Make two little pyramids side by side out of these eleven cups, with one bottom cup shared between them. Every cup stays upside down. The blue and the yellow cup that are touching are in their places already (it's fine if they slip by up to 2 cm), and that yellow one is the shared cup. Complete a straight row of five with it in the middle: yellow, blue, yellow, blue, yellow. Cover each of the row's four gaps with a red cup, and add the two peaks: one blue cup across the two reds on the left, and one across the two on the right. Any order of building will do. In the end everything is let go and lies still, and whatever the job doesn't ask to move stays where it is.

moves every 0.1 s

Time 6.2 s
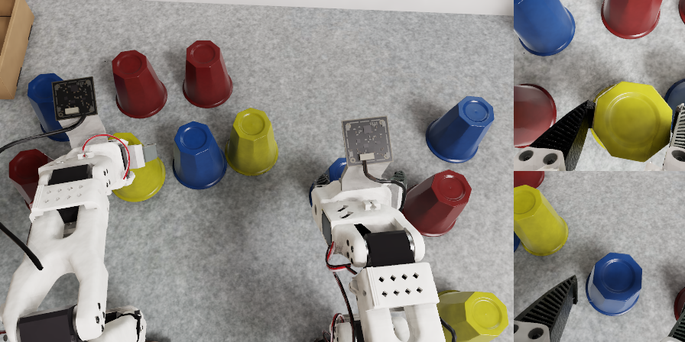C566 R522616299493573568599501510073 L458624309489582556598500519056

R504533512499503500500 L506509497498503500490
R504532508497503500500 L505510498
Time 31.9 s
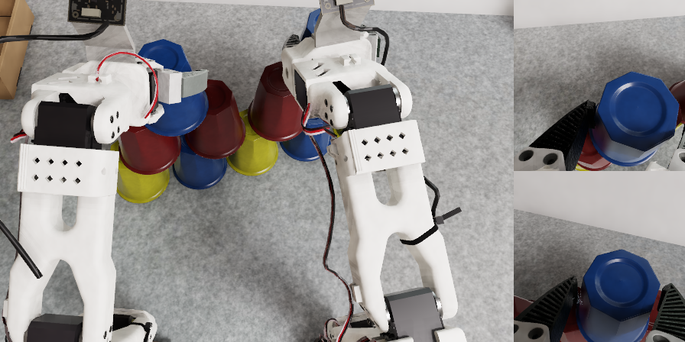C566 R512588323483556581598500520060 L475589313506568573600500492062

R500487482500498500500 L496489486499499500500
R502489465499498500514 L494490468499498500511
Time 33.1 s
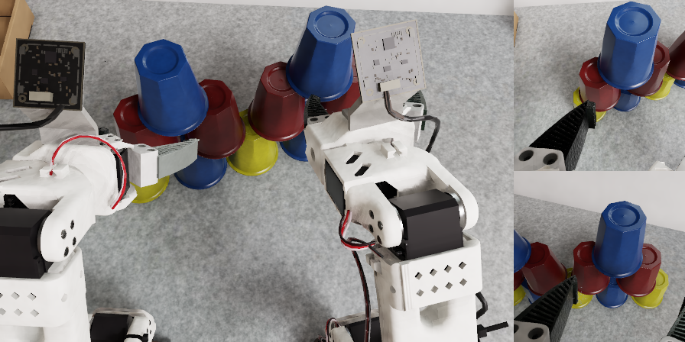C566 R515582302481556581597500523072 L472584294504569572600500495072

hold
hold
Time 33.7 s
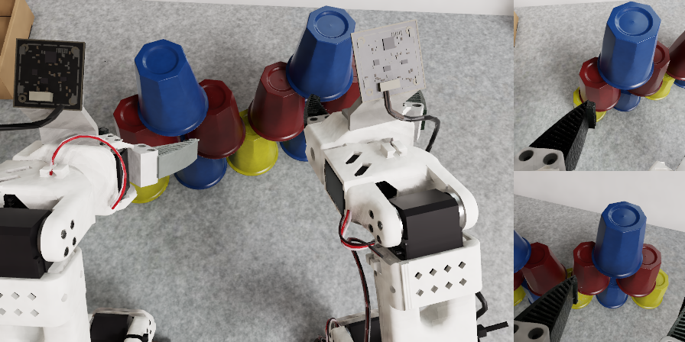C566 R515582302481556581597500523072 L472584294504569572600500495072

hold
hold
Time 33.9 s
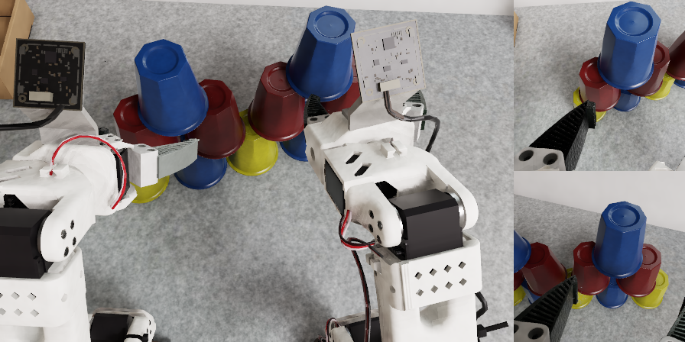C566 R515582302481556581597500523072 L472584294504569572600500495072

done
